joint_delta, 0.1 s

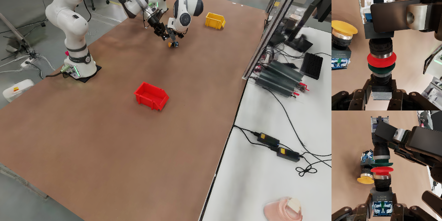R joints 81 34 -5 -112 -69 123 59, 318 14 87, 81 -13 -57, 52 -26 81, 34. L joints -44 62 -14 -56 15 67 59, 363 115 95, -40 64 -66, -75 19 64, 37. Camera 862 -1149 865, -23 56 -80, 89 45 6

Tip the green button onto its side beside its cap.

R498508501513506498491466 L495514500524499490498463
